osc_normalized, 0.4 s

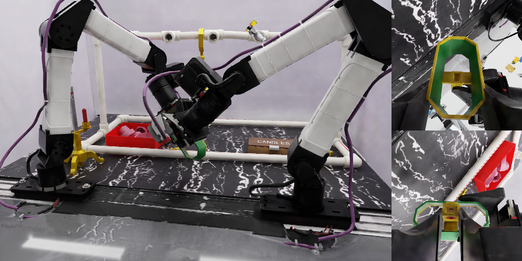R 105 -1 122, 28 64 -71, 34 63 70, 22. L 150 5 129, -35 -61 -72, -11 -73 67, 64. Camera -589 -155 383, 94 15 -31, 16 -99 0

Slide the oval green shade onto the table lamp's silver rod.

[0.000, -0.002, -0.003, -0.004, 0.001, 0.000, 0.82, -0.028, 0.084, 0.047, 0.025, 0.036, -0.042, -0.65]
